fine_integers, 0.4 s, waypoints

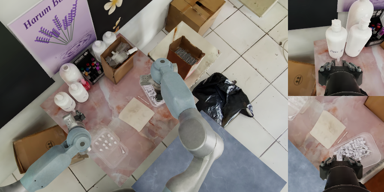R 485 -515 52, -10 4 -99, 92 -39 -11, 21. L 614 -102 31, 64 5 -77, 8 -100 0, 25. Camera 213 -298 1233, 26 -13 -96, -44 -90 0
48479,-51468,5236,-25455,-16831,870,2133,61417,-10162,3068,-29248,-1206,-10658,2541

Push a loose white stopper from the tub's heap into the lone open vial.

48274,-51323,4327,-25460,-16811,876,2042,61946,-10222,2393,-29239,-1189,-10662,2539
